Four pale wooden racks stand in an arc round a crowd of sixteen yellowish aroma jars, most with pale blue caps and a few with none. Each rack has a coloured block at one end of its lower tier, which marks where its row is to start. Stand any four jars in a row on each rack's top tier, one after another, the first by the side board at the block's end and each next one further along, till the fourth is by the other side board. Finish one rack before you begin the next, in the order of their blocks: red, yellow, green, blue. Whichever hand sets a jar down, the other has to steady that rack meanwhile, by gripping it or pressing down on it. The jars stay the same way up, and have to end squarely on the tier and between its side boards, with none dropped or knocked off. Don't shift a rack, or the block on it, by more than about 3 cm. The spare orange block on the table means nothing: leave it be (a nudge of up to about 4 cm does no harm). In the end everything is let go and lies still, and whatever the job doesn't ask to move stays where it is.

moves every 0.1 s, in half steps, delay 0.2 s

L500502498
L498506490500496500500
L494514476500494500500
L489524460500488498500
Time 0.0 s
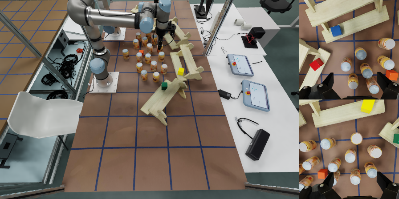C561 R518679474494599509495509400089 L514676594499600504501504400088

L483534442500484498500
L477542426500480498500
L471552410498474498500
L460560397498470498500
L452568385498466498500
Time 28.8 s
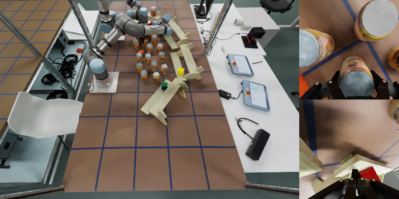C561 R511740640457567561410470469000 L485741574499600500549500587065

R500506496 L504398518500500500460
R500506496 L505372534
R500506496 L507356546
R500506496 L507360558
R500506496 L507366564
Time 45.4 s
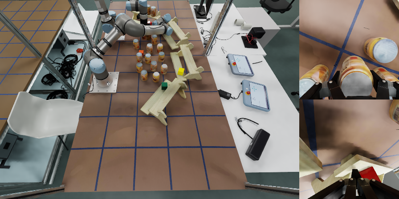C561 R511740640457567561410470469000 L482723587499600500591500542065

R500506496 L466434509500494498490
R500506496 L482462504
R500506496 L492480502
R500506496 L498490500
R500506496 L500494500
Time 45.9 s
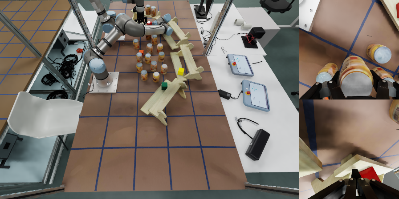C561 R511740640457567561410470469000 L476712588500600500589500545065

R500506496 L500496500
R500506496
R500506496
R500506496
R500506496
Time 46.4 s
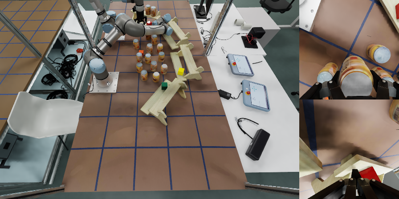C561 R511740640457567561410470469000 L476711589500600500589500546065

R500506496 L504498508500498502490
R500506496 L510492530500494502490
R500506496 L519482564500490502490
R500506496 L524468606500482500490
R500506496 L526456648500476500490
R500506496 L519442684500470500490
R500506496 L507434710500466500490
R500506496 L487428726500464500490
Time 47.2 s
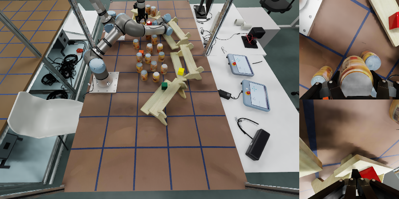C561 R511740640457567561410470469000 L479706603500600500585500553065

R500506496 L468424733500462500490
R500506496 L447422727498460500490
R500506496 L429424713498462500490
R500506496 L419430689498464500490
R500506496 L416438659500468500490
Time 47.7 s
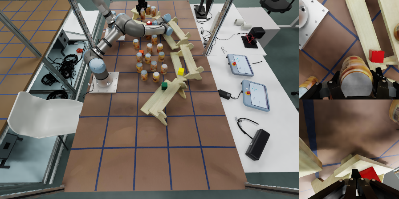C561 R511740640457567561410470469000 L475694640500600500571500570065

R500506496 L424450625500474500490
R500506496 L439462589500480500490
R500506496 L459476557500488500490
R500506496 L474486530500492500490
R500506496 L486494516
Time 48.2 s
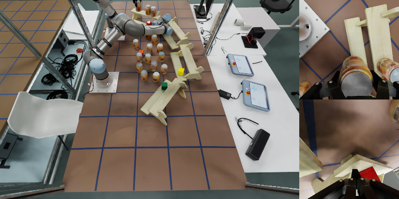C561 R511740640457567561410470469000 L465687658500600500562500578065

R500506496 L494498506
R500506496
R500506496
R500506496
R500506496
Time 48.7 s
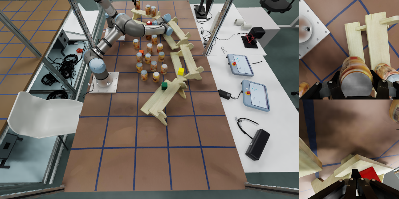C561 R511740640457567561410470469000 L464686659500600500561500580065

R500506496
R500506496 L510510516500498500490
R500506496 L533536556500492500490
R500506496 L560572607500484500490
R500506496 L578608649500478500490
R500506496 L582630663500474500490
R500506496 L570622643500478500490
R500506496 L548592601500484500490
R500506496 L529558562500490500490
